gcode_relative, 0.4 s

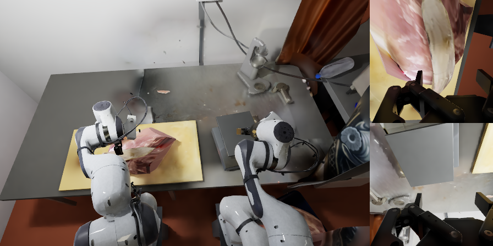R 354 -318 396, 48 1 -87, 2 100 2, 88. L 351 349 290, -9 6 -99, -99 -14 9, 88. Camera -90 0 1253, 51 0 -86, -5 -100 -3

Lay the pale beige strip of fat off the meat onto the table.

T2 G91 G1 X-3.4 Y2.6 Z-44.5 A0.5 B-0.4 C3.5 S87.8
